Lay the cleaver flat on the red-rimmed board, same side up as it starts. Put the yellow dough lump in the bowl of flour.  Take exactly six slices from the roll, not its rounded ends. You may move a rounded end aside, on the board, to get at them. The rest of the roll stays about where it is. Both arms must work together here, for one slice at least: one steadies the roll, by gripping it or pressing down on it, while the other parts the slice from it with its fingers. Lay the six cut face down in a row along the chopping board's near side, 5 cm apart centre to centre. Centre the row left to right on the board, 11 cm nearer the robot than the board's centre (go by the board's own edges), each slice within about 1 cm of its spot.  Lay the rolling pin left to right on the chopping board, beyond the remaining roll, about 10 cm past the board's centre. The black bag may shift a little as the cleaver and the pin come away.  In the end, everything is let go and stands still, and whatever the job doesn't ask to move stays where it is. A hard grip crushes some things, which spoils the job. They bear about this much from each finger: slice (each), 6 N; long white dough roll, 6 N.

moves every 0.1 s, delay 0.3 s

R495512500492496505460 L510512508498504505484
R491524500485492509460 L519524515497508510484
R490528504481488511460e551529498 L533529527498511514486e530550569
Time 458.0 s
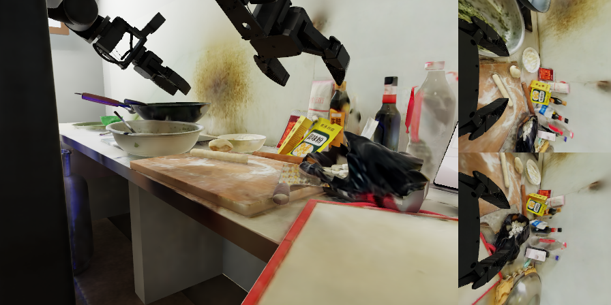C510 R540499403558557558571501429106e447430310 L469504490570561536546499411105e358431429

R488534504477486513464e564540509 L538536530496514517493e546551583
R490533505476485513481 L543535535497515516500
R491532508477486513490 L543537534496514517500
R491534508477486513500 L537532529496512515500
R490536507476486514500 L532525526498510512500
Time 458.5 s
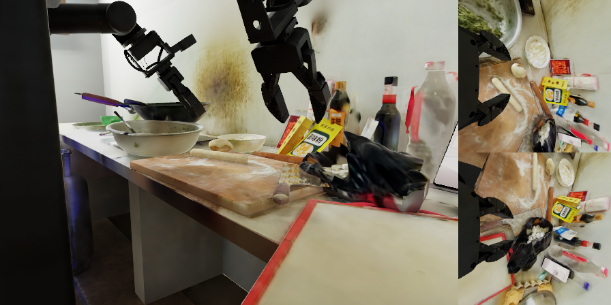C510 R532516401533585541582496443057e466441312 L479520498558580518530501404088e371448454

R494537498474486513500e618494541 L517514514499506507500
R495538493471485515500e612489555 L506503506
R504526488476489510500e586488546
R513514486482494505500e556489531
R516505490491498500500e526493515
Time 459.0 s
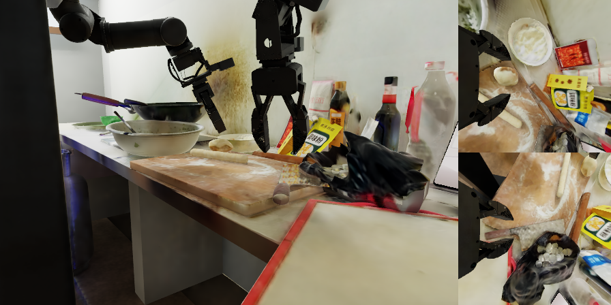C510 R523531406507598518592500462051e499452327 L493533509542590506513500401088e396454480

R506501497
R500501498
R500501498
R501500498
hold
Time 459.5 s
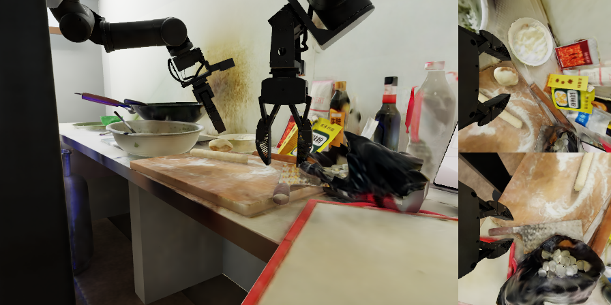C510 R525536403500600500595500468051e518449337 L493533509542591505513500401088e396454480

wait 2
R500515498 L500517501500500500495
R500530497500501500500 L500535501500500500495
R498528496 L498536499
R498521497e512493502 L499528498
R500510500500501500460e514492502 L501513500500500499460
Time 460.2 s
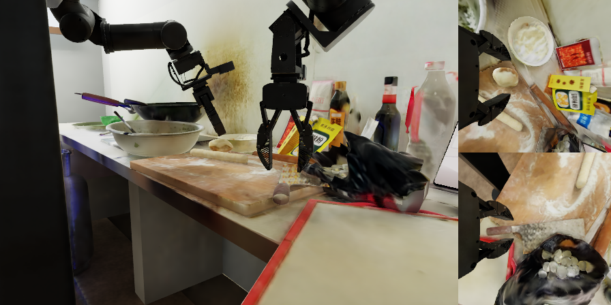C510 R525540402500600501595500468051e519449337 L493538510542591506513500401087e397455480

R502503498499500500460 L501503499500500499460
R502500500500500500460 L502499500500500500460
R500501500500500500474 L501500500500499500475
R500501500500500500473 L501500500500499500476
R500501500500500500473e506496501 L501500500500500500476
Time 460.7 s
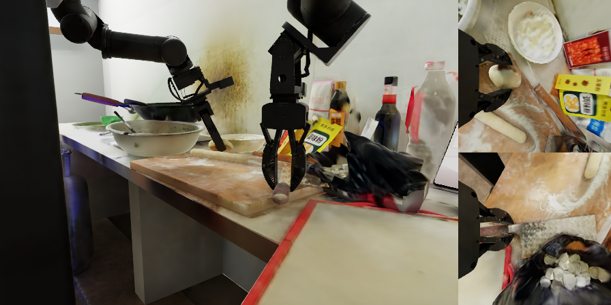C510 R525547401500600500595500467027e522447337 L493547509542591505513500401061e398456479

R499498487500498500490e509489489 L502487502
R498495475500497500490 L503474505
R498496461499495499490 L510463516501499498490
R496498457500494500490 L513460524501498498490
R495499453500494500490 L518471534501497499490
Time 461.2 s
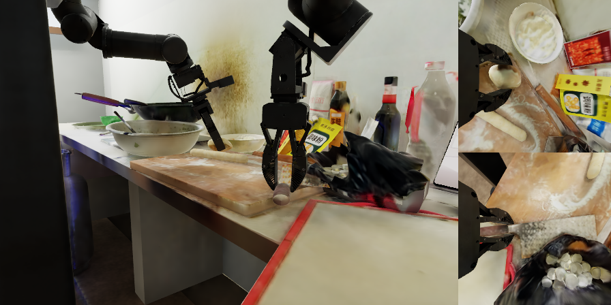C510 R525547398500600500595500469028e524443334 L492544509541591505513499401061e399455480

R495498453500494500490 L522482542501496499490
R494498454500494501490 L521493544500495500490
R494498454500494501490 L521499542500496500490
R496497452500494500490 L521504538
R498496451499494500490 L519507536500498499490
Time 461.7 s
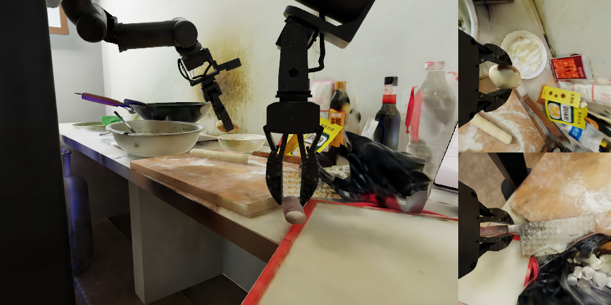C510 R524546376500600500598500478028e527430317 L499532524541591508518500402061e405453487

R503493451499496501490 L515509530
R508491453 L513510526
R516490454 L508506514
R518492455 L503500505
R522498451 L502498500
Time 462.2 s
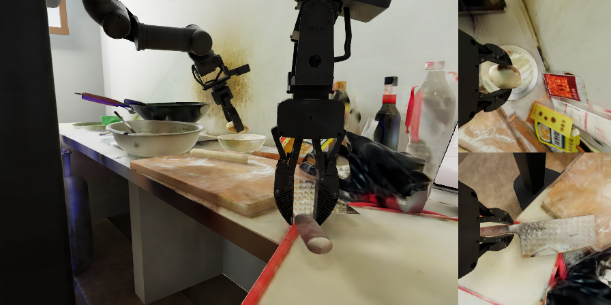C510 R526544350500600500599500487028e529411306 L508536543542590509522500402061e418449495

R524503447499501499490 L502499499
R521506449 L502499499
R518507456 L502499500
R509505476 L502499500
R504501491
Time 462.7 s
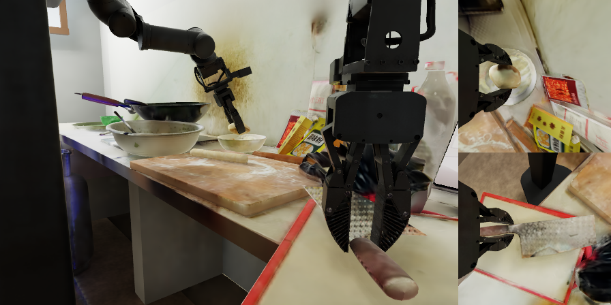C510 R535543329500600501599500486028e530398303 L509536544542590509522500402061e421448496

hold
R500500502
R500500502
R500500502
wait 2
R500507502 L499509500
R500513502 L499519501
R500513501 L498519500
R502510500 L499514500
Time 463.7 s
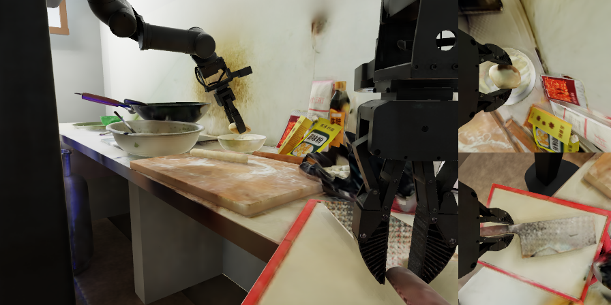C510 R538545320500600500599500486028e530398302 L509537544542590509522500402061e422448496

R503505500500501500517 L501506501500500501518
R502502500500501500517 L500502500500500501518
R502501500500501500515 L501499501500500500515
R501501500500500500506 L499500500500500500506
R501485500 L496486499
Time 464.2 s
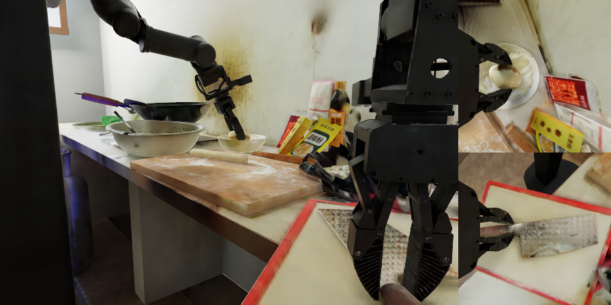C510 R538549320500600500599500486033e529401302 L509543544541591509522500402067e424448495

R501469501 L492472498
R497463518499509502500 L488467489501504499500
R490465537498517504500 L484470477500508499500
R490474560499523505500 L482488462500514499461
R490482569498527506500 L483501456500517498461
